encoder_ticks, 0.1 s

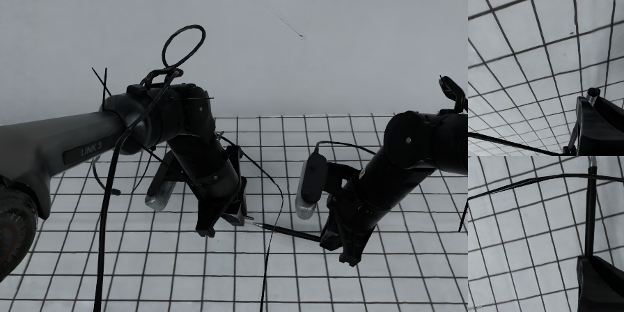R joints 26 106 -64 21 45 -62, 304 -91 57, 2 29 -96, 96 -28 -7, 7. L joints -28 115 -84 -20 56 -90, 343 44 64, -3 -30 -95, 95 -30 7, 10. Camera 15 37 570, 66 2 -75, -1 -100 -3
2344,3249,1321,2282,2564,1343,7,1726,3359,1095,1821,2681,1026,10

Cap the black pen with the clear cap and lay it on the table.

2343,3249,1321,2280,2565,1343,0,1711,3365,1089,1827,2680,1008,0
